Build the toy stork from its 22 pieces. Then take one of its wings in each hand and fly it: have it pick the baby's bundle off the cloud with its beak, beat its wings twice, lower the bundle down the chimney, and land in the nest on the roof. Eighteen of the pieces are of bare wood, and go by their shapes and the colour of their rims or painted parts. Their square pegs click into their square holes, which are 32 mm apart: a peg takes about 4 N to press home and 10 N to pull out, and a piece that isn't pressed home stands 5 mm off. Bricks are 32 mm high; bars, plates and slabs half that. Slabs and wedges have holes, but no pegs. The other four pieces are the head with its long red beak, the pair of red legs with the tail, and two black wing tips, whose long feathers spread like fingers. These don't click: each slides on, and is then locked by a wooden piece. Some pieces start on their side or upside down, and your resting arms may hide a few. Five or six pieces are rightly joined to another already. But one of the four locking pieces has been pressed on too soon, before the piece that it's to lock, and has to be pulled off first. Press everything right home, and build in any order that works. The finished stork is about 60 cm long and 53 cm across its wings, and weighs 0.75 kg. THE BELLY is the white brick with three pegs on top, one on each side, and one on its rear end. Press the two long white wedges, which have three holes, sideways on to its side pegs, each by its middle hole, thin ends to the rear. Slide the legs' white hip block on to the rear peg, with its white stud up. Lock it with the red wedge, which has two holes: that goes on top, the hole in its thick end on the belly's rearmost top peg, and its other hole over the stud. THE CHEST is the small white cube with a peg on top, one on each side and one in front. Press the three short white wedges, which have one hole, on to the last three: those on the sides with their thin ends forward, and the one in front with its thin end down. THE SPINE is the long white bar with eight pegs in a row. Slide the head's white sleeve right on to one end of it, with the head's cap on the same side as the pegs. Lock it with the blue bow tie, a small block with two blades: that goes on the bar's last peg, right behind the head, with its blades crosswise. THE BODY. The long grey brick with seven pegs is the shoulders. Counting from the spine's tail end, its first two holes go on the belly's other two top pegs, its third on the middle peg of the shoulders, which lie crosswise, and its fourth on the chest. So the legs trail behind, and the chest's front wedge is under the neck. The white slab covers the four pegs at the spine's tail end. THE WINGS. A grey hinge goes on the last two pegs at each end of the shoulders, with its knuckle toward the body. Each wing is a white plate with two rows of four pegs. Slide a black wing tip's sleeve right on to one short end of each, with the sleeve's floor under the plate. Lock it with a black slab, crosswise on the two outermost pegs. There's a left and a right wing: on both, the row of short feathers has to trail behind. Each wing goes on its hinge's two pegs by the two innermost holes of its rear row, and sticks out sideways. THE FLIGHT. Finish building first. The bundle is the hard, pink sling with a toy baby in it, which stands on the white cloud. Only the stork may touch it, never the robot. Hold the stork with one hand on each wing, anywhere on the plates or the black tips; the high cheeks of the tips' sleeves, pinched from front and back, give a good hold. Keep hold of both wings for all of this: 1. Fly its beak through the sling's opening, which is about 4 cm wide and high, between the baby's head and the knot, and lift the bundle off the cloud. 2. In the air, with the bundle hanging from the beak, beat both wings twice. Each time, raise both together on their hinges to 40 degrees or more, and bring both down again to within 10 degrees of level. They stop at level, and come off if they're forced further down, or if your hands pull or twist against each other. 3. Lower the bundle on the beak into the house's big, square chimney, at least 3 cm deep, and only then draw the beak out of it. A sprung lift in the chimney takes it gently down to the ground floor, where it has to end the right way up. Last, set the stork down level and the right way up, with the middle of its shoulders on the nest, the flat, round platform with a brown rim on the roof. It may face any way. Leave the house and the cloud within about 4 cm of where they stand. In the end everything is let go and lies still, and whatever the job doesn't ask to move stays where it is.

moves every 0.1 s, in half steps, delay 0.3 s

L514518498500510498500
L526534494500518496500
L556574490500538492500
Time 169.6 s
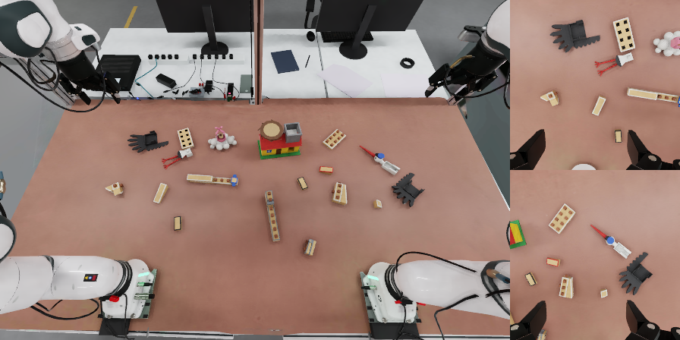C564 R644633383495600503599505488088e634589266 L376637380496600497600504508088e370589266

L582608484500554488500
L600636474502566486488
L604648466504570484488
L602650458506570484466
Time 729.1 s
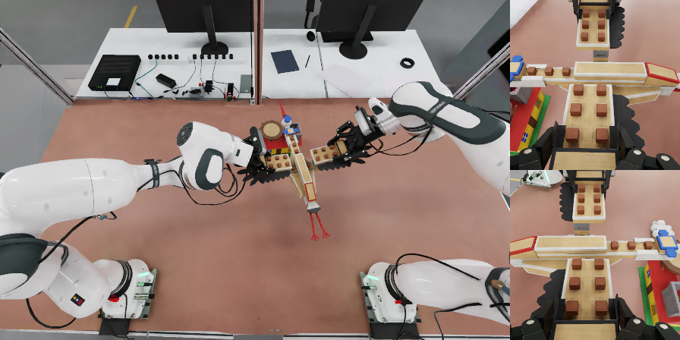C564 R571680364433573486479499598071e629588261 L512681352566573516523500403071e389592271

R450498596496494502490 L484496590500498494490
R452498592496494502490 L486494586500498494490
R452496594496494502490 L486494588500498494490
R450496596496494502490 L484494590500498494490
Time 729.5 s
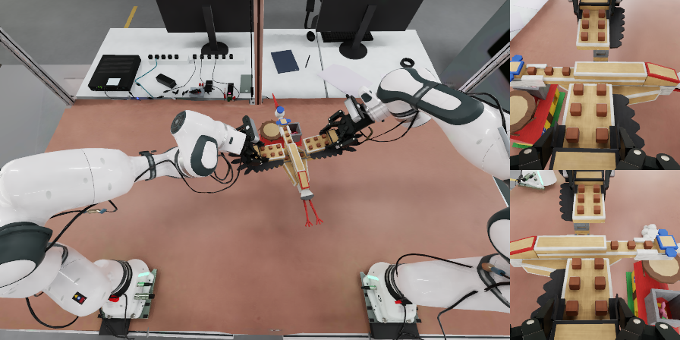C564 R565680375433572486477498597071e628590272 L507681361566573518525501403071e388593274

R452494592496494502490 L484494588
R448494594496494502490 L482494590500498496490
R448494596496492502490 L482496594
R448494592496492504490 L484496590502498496490
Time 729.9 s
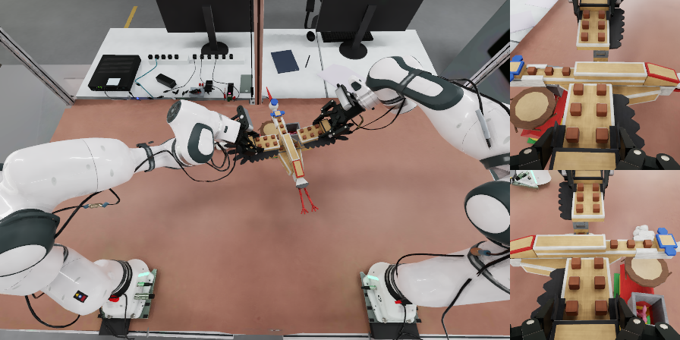C564 R560681389433573484475498597071e626595286 L502681373565573520528501404071e388594278

R448496596496492504490 L482498594
R446498598496494504490 L480500596502498496490
R450498590496494504490 L484500590
R450502590496494504490 L484502592
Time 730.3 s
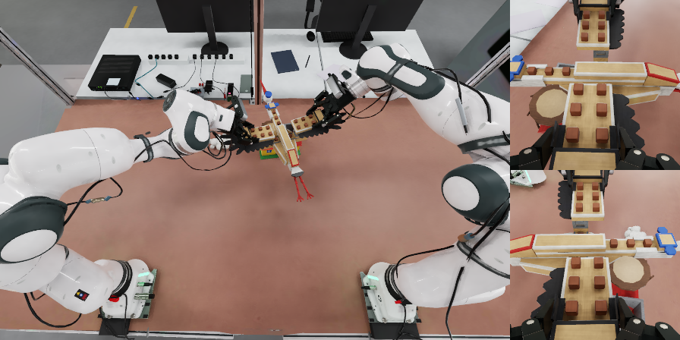C564 R555680401434573482473499596071e624602298 L497680384565573521531500405071e388596283

R452502586496494504490 L484504592
R456502578498496504490 L488504584
R460506570498496506490 L492510576
R464510558498498506490 L496514566
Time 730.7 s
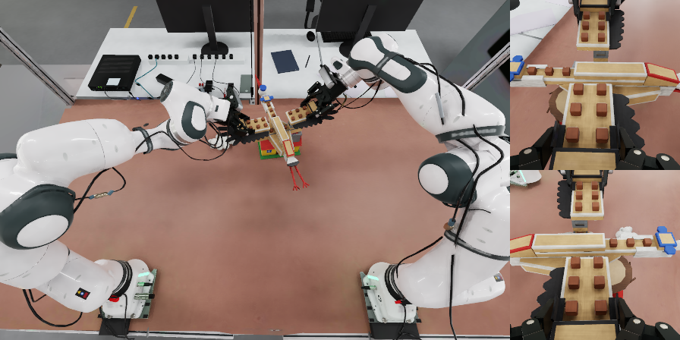C564 R550681412435573481471499596071e622611309 L493681393565573522533500406071e389598287

R468508546498498506490 L500514556502504498490
R472504536498498506490 L504512548
R474502528498498506490 L506510540504504498490
R476500522498498506490 L508510534504504496490
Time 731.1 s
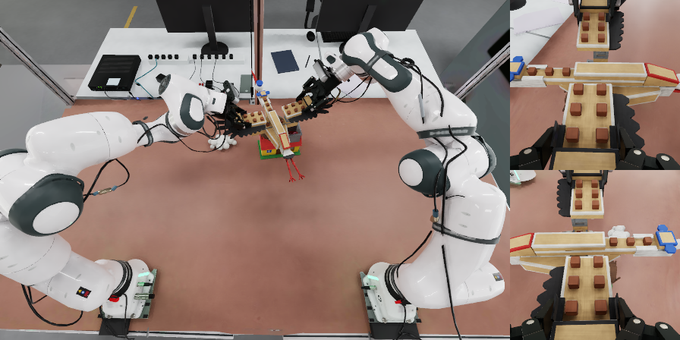C564 R547684423435573480470499595071e620624319 L489683403565573523534499406071e389601293

R476502518498498506490 L508512532504506496490
R476502516498498506490 L508512530504506496490
R478504512498500506490 L508514526504506496490
R480504508498500506490 L510514522504506496490
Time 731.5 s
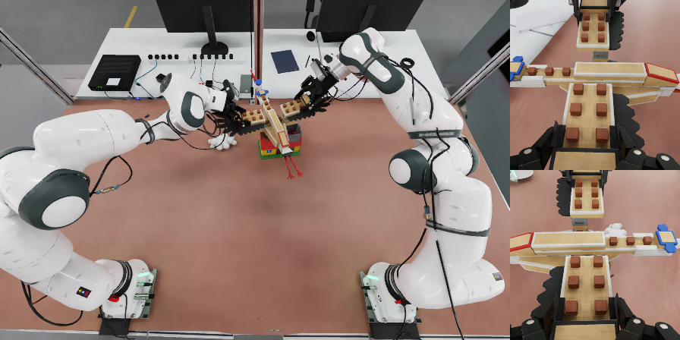C564 R546686426435574480469500595071e619631323 L489685407564573523534499406071e389602295

R480500504498500506490 L512510520504506496490
R482494502498500506490 L514504518504506496490
R482490504498500506490 L514500518504506496490
R482488504498500506490 L512498518504506496490
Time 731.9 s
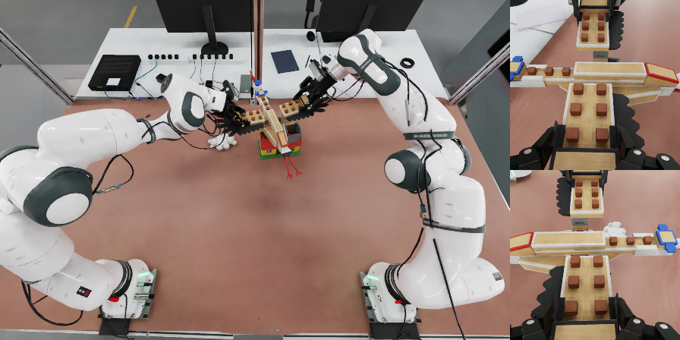C564 R545688428436574479469500595071e618635325 L488687408564573523534499406071e390603297

R482490502498498506490 L512498516504506496490
R480490502498498508490 L512500516504506496490
R480492502498498508490 L512500516504506496490
R480492500498500508490 L512500516504506496490
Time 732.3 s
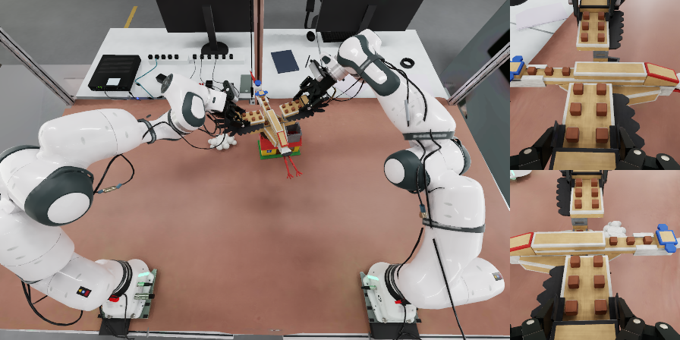C564 R545688428436574479469500595071e618635325 L488687408564573523534499406071e390604297

R480490500498500508490 L512500516504506496490
R482490500498500506490 L512500516504506496490
R482490500498500506490 L512500516504506496490
R482490500498500508490 L512500516504506496490
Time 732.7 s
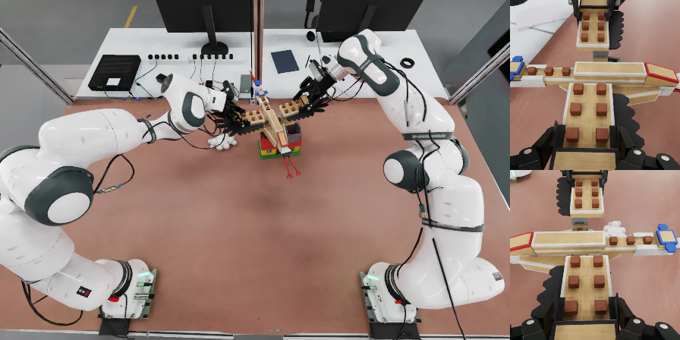C564 R545689428436574479469500595071e618636325 L488688408564573523534499406071e390604297

R480490500498500508490 L512500516504506496490
R484494500498500506490 L510506516504506494490
R486498500498500506490 L508514518506506494490
R486506500498500508490 L506524518506506492490
R486514500498502508490 L508530518506506488490
R488520500498502512490 L506532516508506484490
R490520502498500516490 L506534514510504482490
R490518500496500522490 L504532510510504480490
R490514500496498528490 L504526508510502480490
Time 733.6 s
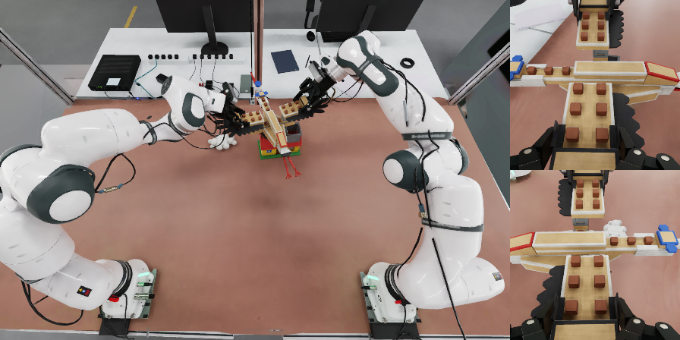C564 R545691428436574479470501595071e618636326 L487690409566572522533499406071e389605299

R488510502496498530490 L502518508510502482490
R486508502496500532490 L498512508510502482490
R486504504496500532490 L496510508510500482490
R484500504496500530490 L496508508510500484490
